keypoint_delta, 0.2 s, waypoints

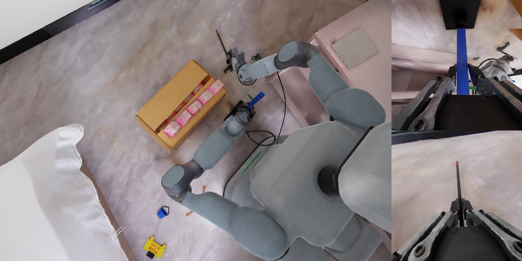R 210 1235 688, -28 62 74, 93 0 36, 9. L 310 1066 286, 47 71 53, -75 0 66, 26. Camera 1285, 0 99 13, 100 0 0

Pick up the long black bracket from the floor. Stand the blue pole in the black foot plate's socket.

R500500500508500503492500497 L500507499520500484481500518
